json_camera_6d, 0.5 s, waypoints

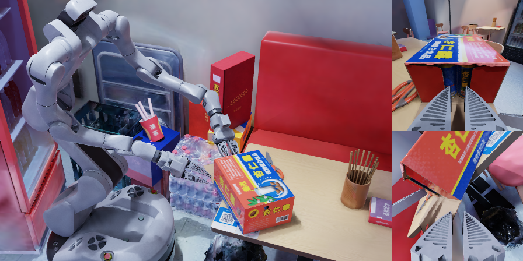R 48 217 2031, 89 41 21, -41 91 -7, 23. L 167 142 2009, 29 86 -42, -94 19 -28, 30. Base. Camera 1329, 0 -83 -56
{"right": {"position": [0.048, 0.217, 2.031], "rotation": [0.222, 0.025, -0.975, -0.407, 0.911, -0.070], "gripper": 0.023}, "left": {"position": [0.167, 0.142, 2.009], "rotation": [0.157, -0.480, -0.863, -0.943, 0.188, -0.276], "gripper": 0.030}, "base": [0.000, 0.000, 0.000]}

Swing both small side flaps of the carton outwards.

{"right": {"position": [0.047, 0.217, 2.030], "rotation": [0.226, 0.024, -0.974, -0.410, 0.909, -0.073], "gripper": 0.023}, "left": {"position": [0.172, 0.148, 1.999], "rotation": [0.144, -0.489, -0.860, -0.944, 0.192, -0.267], "gripper": 0.036}, "base": [0.000, 0.000, 0.000]}
